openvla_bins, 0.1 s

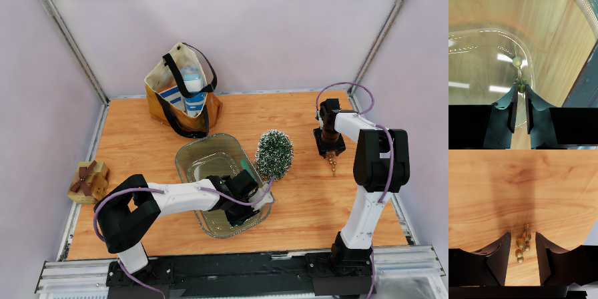R 412 15 1000, 28 31 91, 95 -21 -22, 39. L 56 238 863, 45 49 75, 29 71 -64, 12. Camera 872, -2 -55 -83

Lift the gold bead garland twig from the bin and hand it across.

128 123 122 129 128 128 115 128 122 121 130 130 126 0
